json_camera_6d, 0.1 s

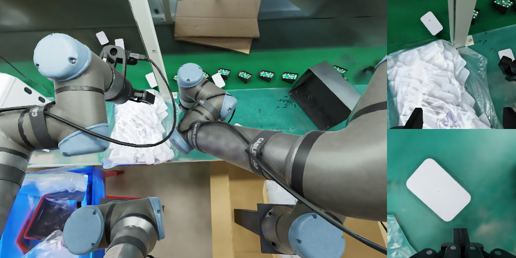R -8 -39 813, 3 38 92, 72 64 -28, 3. L -183 -97 593, 10 4 99, 98 18 -10, 88. Camera 765, -2 -37 -93
{"right": {"position": [-0.008, -0.039, 0.813], "rotation": [0.697, -0.670, 0.256, 0.716, 0.637, -0.284], "gripper": 0.003}, "left": {"position": [-0.183, -0.097, 0.593], "rotation": [0.180, -0.983, 0.019, 0.979, 0.178, -0.101], "gripper": 0.088}}

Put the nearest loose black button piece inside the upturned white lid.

{"right": {"position": [-0.005, -0.053, 0.777], "rotation": [0.698, -0.669, 0.256, 0.715, 0.639, -0.282], "gripper": 0.000}, "left": {"position": [-0.183, -0.096, 0.593], "rotation": [0.181, -0.983, 0.020, 0.979, 0.178, -0.099], "gripper": 0.088}}
